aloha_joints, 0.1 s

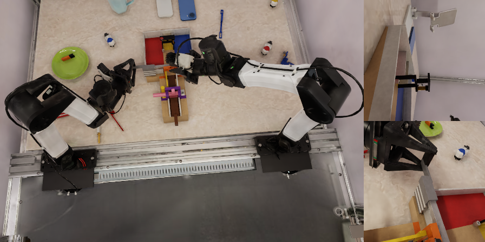R joints 48 95 55 11 -19 -26, 274 -11 145, 30 83 -47, 95 -21 23, 17. L joints -45 107 21 78 -17 -96, 322 142 99, 87 -47 -13, 15 0 99, 42. Camera -143 -11 912, 28 -2 -96, -8 -100 0
[-0.790, 1.859, 0.373, 1.353, -0.294, -1.672, 0.44, 0.844, 1.666, 0.955, 0.187, -0.335, -0.456, 0.18]

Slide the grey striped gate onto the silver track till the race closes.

[-0.805, 1.864, 0.391, 1.333, -0.314, -1.679, 0.31, 0.844, 1.666, 0.955, 0.187, -0.335, -0.456, 0.18]
